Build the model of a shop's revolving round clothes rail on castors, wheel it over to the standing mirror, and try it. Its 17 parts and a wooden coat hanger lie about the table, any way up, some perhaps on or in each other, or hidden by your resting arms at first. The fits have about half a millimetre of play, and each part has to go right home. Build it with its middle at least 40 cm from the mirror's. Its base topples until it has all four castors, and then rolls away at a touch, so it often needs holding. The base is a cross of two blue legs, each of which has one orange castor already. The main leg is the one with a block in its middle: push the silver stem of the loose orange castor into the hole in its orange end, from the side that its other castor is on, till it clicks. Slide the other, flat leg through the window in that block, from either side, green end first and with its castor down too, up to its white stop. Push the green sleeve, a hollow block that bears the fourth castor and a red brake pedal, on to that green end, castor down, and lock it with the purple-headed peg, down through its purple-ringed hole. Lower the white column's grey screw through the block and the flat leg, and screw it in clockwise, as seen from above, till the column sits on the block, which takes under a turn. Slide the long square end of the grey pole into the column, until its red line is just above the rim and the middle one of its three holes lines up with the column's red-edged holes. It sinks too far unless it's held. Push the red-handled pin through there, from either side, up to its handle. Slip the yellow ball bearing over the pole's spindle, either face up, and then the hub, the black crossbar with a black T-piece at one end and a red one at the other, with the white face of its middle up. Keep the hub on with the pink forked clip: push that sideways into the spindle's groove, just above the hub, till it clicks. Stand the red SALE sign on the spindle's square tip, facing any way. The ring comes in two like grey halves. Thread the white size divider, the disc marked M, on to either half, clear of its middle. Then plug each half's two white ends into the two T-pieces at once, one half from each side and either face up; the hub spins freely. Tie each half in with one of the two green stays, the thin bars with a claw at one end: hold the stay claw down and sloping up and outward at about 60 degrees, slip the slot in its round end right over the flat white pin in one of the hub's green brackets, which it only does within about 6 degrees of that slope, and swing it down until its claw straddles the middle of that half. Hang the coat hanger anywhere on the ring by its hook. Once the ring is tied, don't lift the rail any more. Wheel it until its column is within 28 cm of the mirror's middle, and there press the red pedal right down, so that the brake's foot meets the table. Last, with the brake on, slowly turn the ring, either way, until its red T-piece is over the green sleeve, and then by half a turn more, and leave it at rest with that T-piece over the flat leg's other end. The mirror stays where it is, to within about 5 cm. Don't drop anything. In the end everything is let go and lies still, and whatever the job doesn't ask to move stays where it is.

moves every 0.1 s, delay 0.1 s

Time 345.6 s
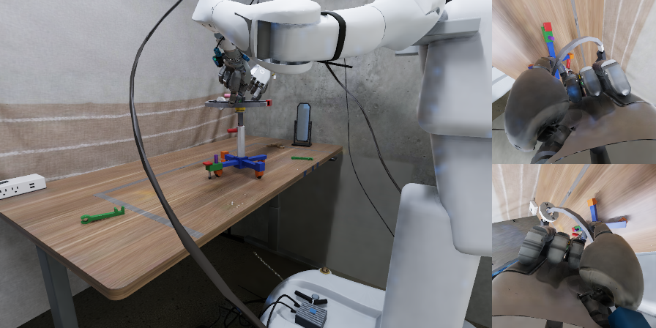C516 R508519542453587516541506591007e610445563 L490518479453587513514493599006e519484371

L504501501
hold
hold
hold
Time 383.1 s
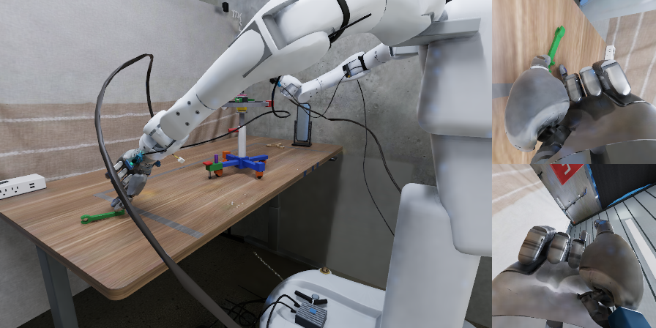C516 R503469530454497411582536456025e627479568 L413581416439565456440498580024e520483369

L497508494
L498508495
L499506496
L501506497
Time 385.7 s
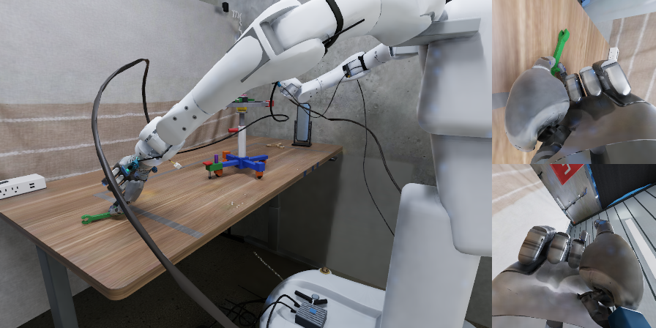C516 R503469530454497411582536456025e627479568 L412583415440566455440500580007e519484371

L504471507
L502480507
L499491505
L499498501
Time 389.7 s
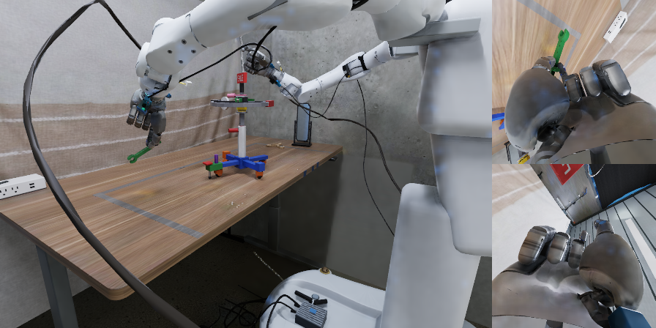C516 R503469530454497411582536456025e627479568 L435541440467594499440480578007e526468357

L523459527518502489497
L524460528517502489497
L525461528517502488497
L526462529518502488497
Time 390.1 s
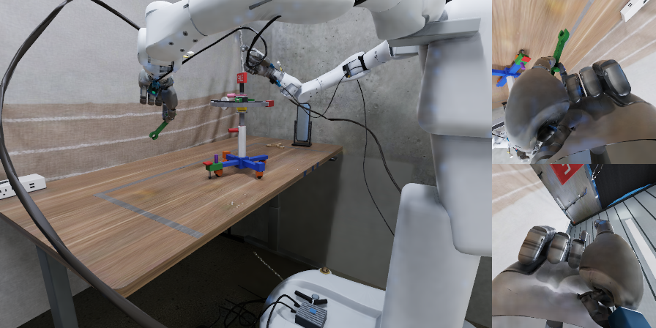C516 R503469530454497411582536456025e627479568 L445524452484596524438471573007e526467356

L527463530518502488497
L528465530518503488497
L529467530517503488497
L529469530517503487497
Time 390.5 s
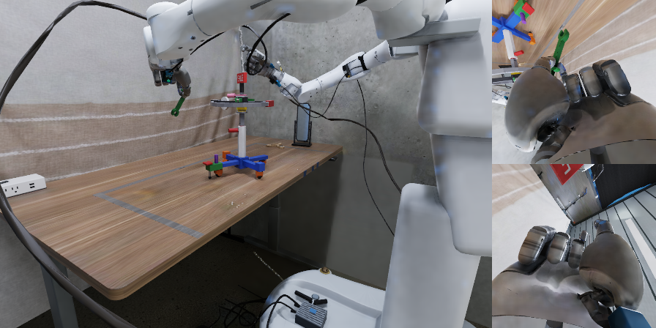C516 R503469530454497411582536456025e627479568 L455507464501587549434463566007e527467356

L530469530518503487497
L530470530518503487497
L531471532518503487497
L531471532518503487497e499512503
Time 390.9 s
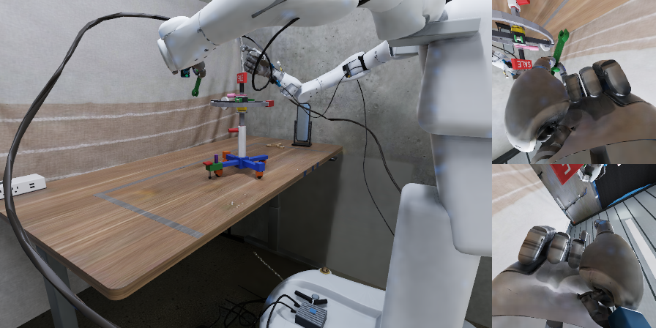C516 R503469530454497411582536456025e627479568 L466491477517569571429459557007e527468356

L532472533518503487497e497513504
L531471533518503487497
L531471533518503486497
L531471532518503487497
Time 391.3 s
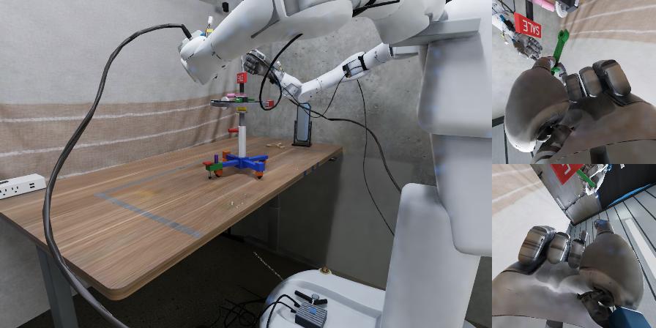C516 R503469530454497411582536456025e627479568 L477478490530543585423458548007e525472358

L531474531518503487497
L530475531517503487497
L530478532517504487497
L530478532518504487497
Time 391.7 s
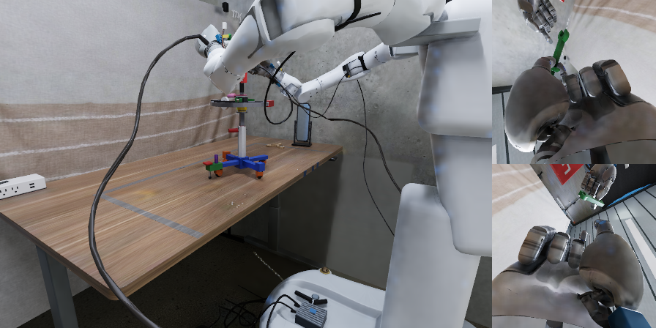C516 R503469530454497411582536456025e627479568 L488465502538514592417461540007e521477365

L519488519510502492497
L508498506503501497497e500510504
L498501499e502506499
L499502500
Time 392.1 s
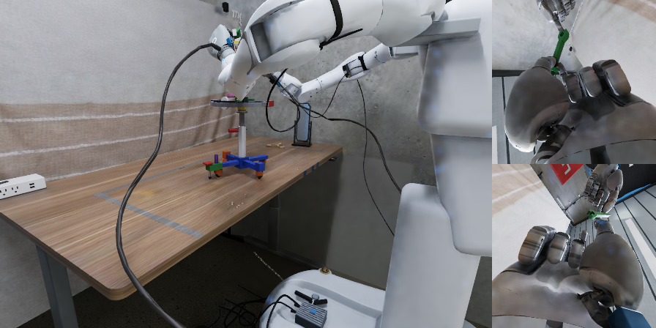C516 R503469530454497411582536456025e627479568 L495460508541499591415464538007e518482372

hold
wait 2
R495497489501501501500
R492495480
R494494480501499501500
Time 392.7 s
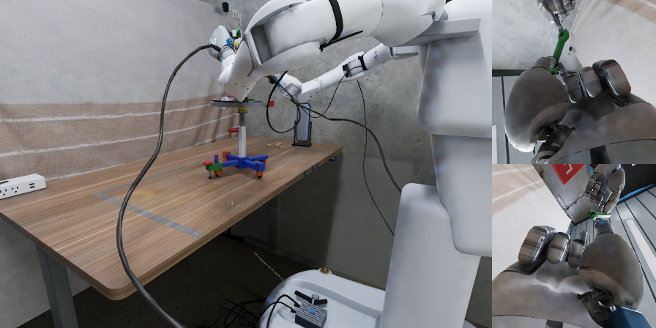C516 R501469529452498412581537455025e627479568 L495461508541499591415464538007e518483372

R494494483
R493495485501500501500
R495495484
R496496488
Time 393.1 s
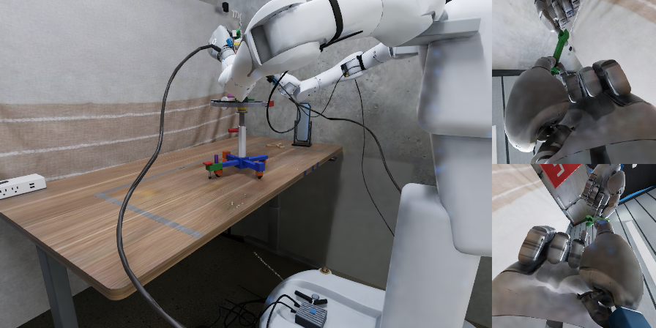C516 R499468522452499412581538455025e624479568 L495461508541499591415464538007e518483372

R496497490
R496498490
R497498490
R497498490
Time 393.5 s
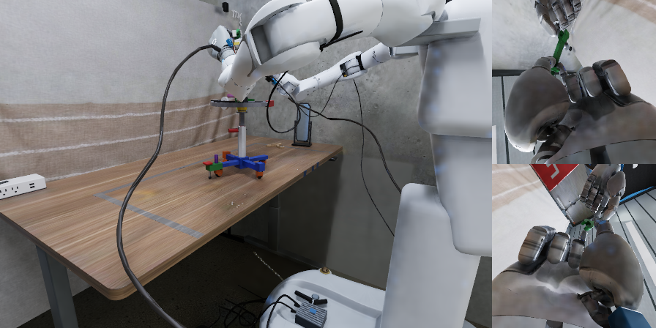C516 R497468520452499412581538455025e623479567 L495461508541499591415464538007e518483372

R496498490
R497497492
R499497495
R500498497
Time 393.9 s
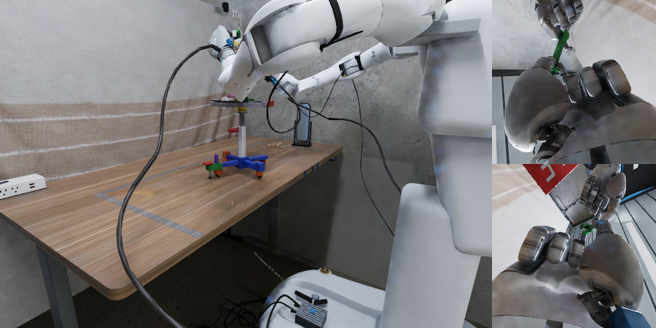C516 R496467518452499412581538456025e622479567 L495461508541499591415464538007e518483372

R500498497501500500473
R500498497501500500473
R500498499500500500494
R500499499500500501494
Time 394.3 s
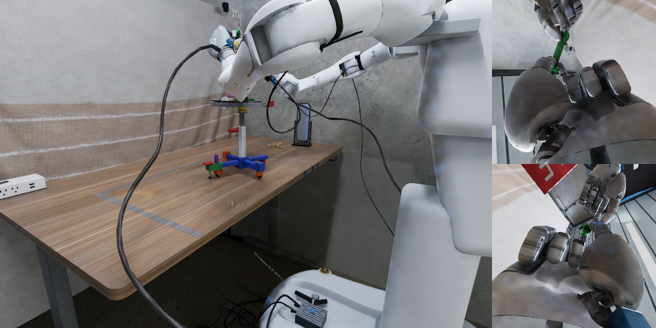C516 R496467517452499412581538456009e622478567 L495461508541498591415464537007e518483372

R501499499500500501494
hold
R500499499
R500499499
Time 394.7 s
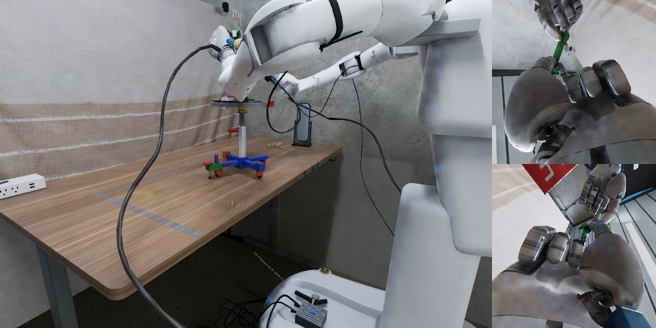C516 R496467517452499412581539455009e622479567 L495461508541498591415464538006e518483372

R500499499
R500498499
R500498498
R500499499
hold
R500499499
R500499499
R500499499
R500499499
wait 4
L500500500500500500524
L500500500500500500524
L500500500500500500514
hold
hold
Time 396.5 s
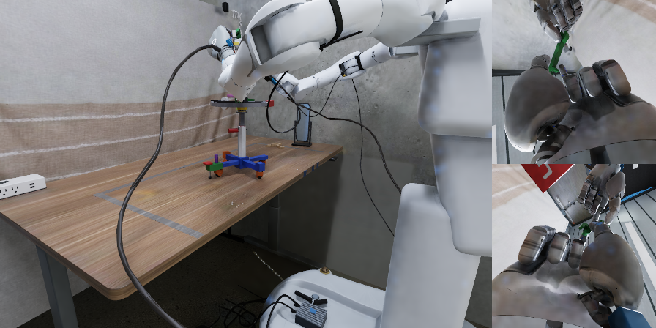C516 R496467517452499412581539456009e622479567 L495461508541498591415464537025e519482371

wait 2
L500500500493497503500
L500500500487495506500
L502494499486495508500
L504493500486495509500
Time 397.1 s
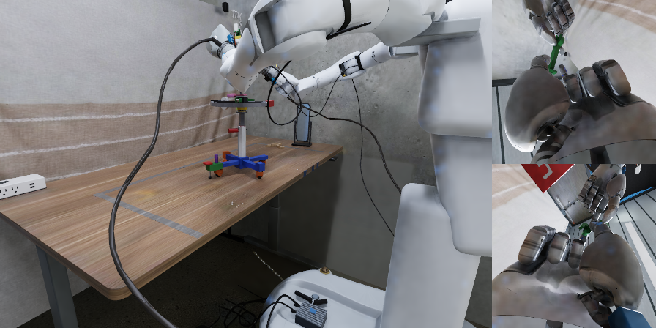C516 R496467517452499412581539456009e622479567 L494463509536512593414465538025e520478367

L504493500486495509500
L504493500486495509500
L503492500486495509500
L503492500487495509500
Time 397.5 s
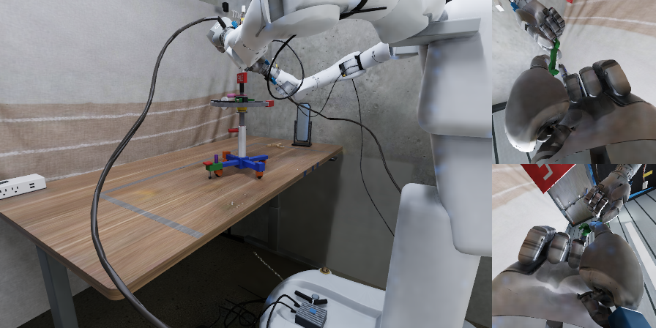C516 R496467517452499412581539456009e622479567 L494463509526536590416463539025e523470360

L503492500487495509500
L504493500486495509500
L504491500486494509500
L504491501486495510500
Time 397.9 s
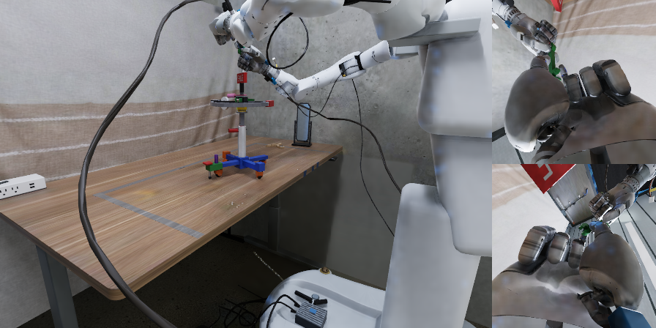C516 R496467517452499412581539456009e622479567 L494463509513557581416462540025e525464358

L505491501486495510500
L504492502486495509500
L505491502487495509500e489493514
L504491502487495509500e487493518
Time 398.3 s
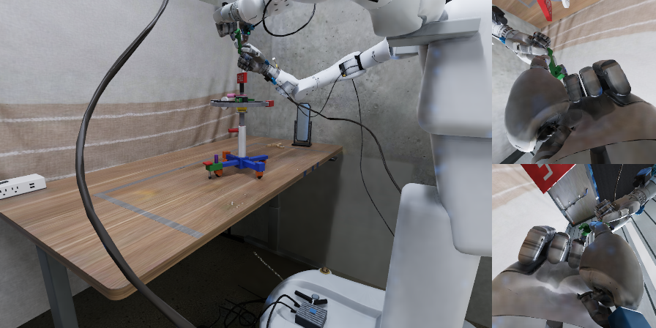C516 R496467517452499412581539456009e622479567 L494462508497576565418461541025e523459361

L504493502493498506500
L504494502
L501498500
L501498500
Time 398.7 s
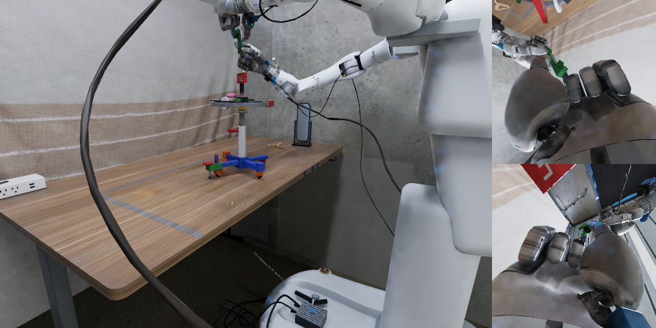C516 R496467517452499412581539456009e622479567 L495461509492579560419460542025e520458364

L501498500
L501498500
L501498500
L501498500
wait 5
L501499500500501502500
L501499500500501502474
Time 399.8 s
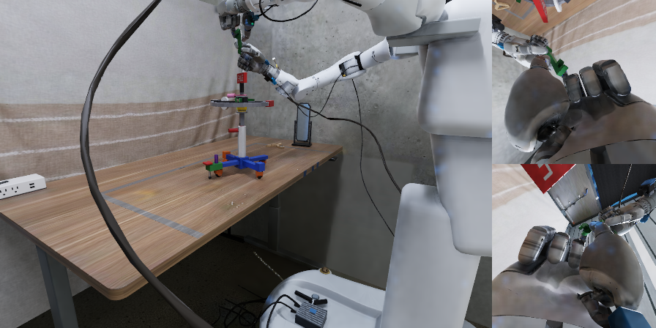C516 R496467517452499412581539456009e622479567 L495460509491579560419459543025e520458364

L500502500500501500474
L500503500
L500502500
L500502500
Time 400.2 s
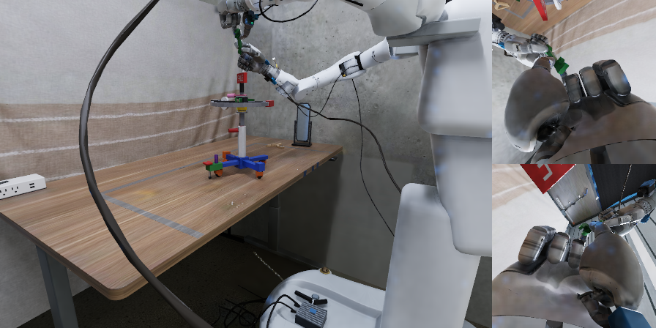C516 R496467517452499412581539456009e622479567 L496459509491579561420458543008e521458364

L499503500
L499503500
L500502500
L500502500
L499502500
L500503500
L500503500
L500502500
L500502500
L500502500
L500503500
L500503500
L500502500
L500502500
L499502500
L500502500
L500502500
L499502500
L499502500
L500502500
L500502500
L499502500
L499502500
L500502500
L500502500
R500500500500500500521 L499502500
R500500500500500500521 L499502500
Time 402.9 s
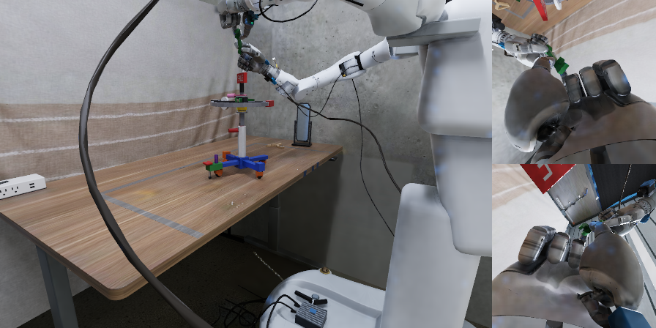C516 R496467517452499412581539456010e622479567 L496459509491579561420458544008e521458363

R500500500500500500513 L500502500
L500502500
L499502500
L499502500
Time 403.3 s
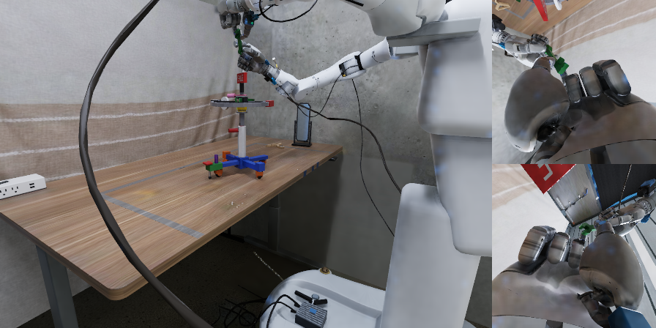C516 R496467517452499412581539456024e622479567 L496460509491579561420458544008e521458363

L499502500
L499502500
L499502500
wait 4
R506500511
R513500523
